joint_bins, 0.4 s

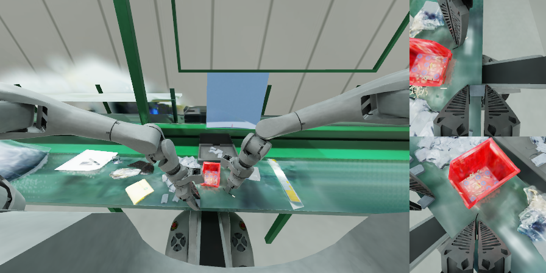R joints 20 -47 -128 -122 119 -41 -31, 150 -98 16, 15 17 -98, 73 -68 -1, 6. L joints -16 56 125 -135 -61 46 -13, 83 62 19, 1 -34 -94, -100 0 0, 44. Base. Camera -238 26 576, 87 0 -50, 0 -100 0

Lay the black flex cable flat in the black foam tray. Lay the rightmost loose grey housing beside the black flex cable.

128 127 128 128 128 128 129 0 128 128 128 128 128 128 128 0 128 128 128
